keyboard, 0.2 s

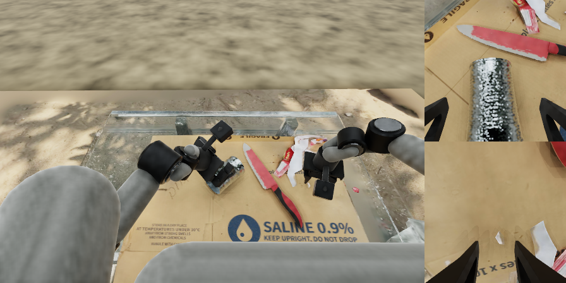R 305 552 359, 1 100 0, -94 1 35, 35. L 24 475 374, 58 70 43, 60 -1 -80, 89. Base. Camera 586, -1 72 69, 100 1 0

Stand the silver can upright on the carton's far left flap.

R> d1 f3 w2 L> w2 q1
